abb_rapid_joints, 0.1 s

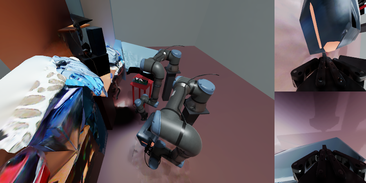R joints -36 -176 -86 -13 112 92, 358 135 92, -34 16 -93, -62 -78 9, 0. L joints -34 -177 -99 -36 83 97, 293 436 72, -27 -63 -73, -52 -54 66, 0. Camera 501 827 1183, -3 -75 -66, -100 5 0
T_ROB_R: MoveAbsJ [-36.3,-175.6,-86.0,-12.6,111.6,91.7], vmax, fine, tool0;
T_ROB_R: g_MoveTo 0.4;
T_ROB_L: MoveAbsJ [-34.1,-177.3,-99.3,-36.2,82.5,96.5], vmax, fine, tool0;
T_ROB_L: g_MoveTo 0.0;

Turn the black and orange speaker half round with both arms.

T_ROB_R: MoveAbsJ [-35.1,-174.6,-88.6,-9.7,110.8,96.7], vmax, fine, tool0;
T_ROB_R: g_MoveTo 0.0;
T_ROB_L: MoveAbsJ [-38.3,-176.5,-96.3,-39.8,83.8,96.9], vmax, fine, tool0;
